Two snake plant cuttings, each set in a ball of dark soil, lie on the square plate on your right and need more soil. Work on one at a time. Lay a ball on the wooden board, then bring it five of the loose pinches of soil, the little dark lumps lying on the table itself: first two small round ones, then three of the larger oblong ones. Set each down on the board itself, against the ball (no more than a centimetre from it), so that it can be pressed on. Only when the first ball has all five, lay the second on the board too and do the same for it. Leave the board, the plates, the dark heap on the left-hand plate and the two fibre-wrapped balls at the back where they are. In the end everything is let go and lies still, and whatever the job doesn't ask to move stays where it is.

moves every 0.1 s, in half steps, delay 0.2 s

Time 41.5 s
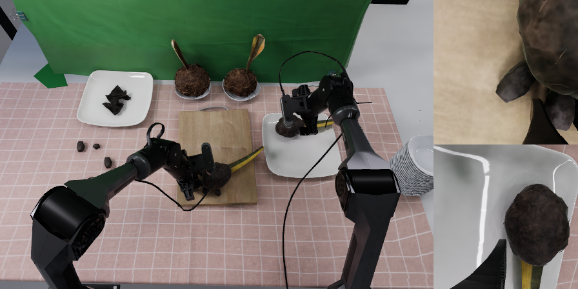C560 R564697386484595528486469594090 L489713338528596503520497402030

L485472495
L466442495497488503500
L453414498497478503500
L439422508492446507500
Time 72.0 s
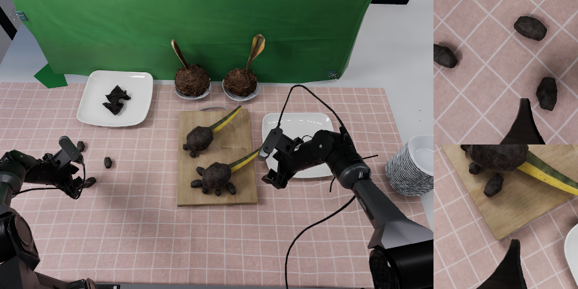C560 R539689339463590520547500588070 L407708340525592529567505426049

L510508492498500494500
L510508492496500495500
L510508492496500495500
L509506495
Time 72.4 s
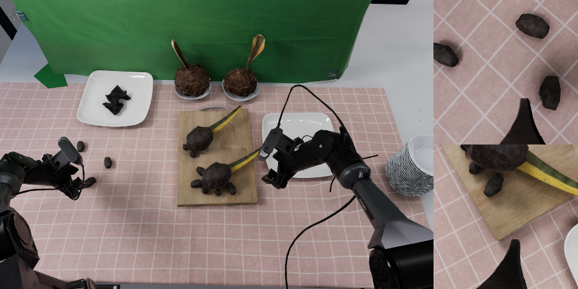C560 R539689339463590520547500588070 L407708340525592529567506426049

L507504495
L506502498
hold
hold
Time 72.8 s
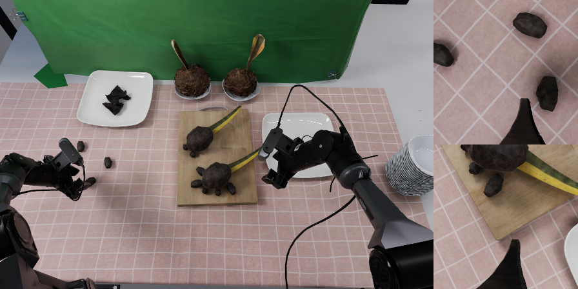C560 R539689339463590520547500588070 L408709339526592529567504426049

hold
L503510501499502498488
L503522503499504498488
L506538504500506500494
L505550509501506502500
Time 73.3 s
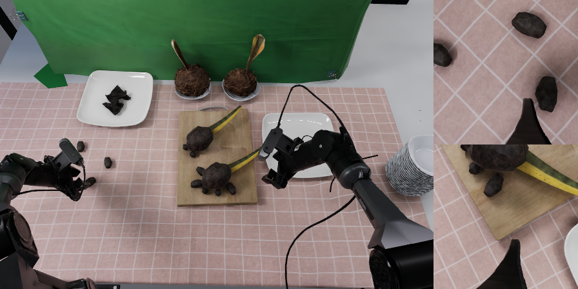C560 R539689339463590520547500588070 L408710339528592528567502426039

L501542510
L501530510
L500514506
L501506504
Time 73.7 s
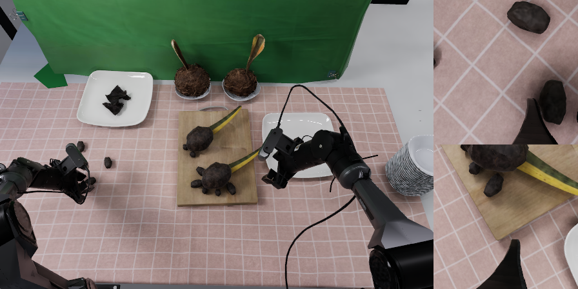C560 R539689339463590520547500588070 L409718340528592527565502424039

hold
hold
hold
hold
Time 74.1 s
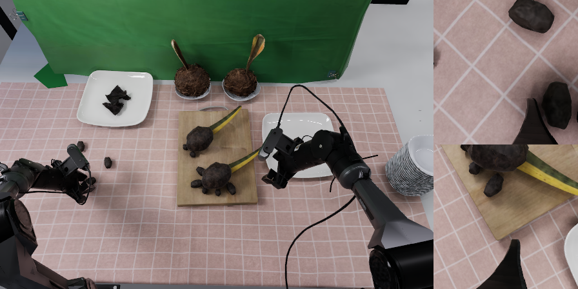C560 R539689339463590520547500588070 L409718340528592527565503424039

hold
hold
L500500500500502500471
L500500500500502500471
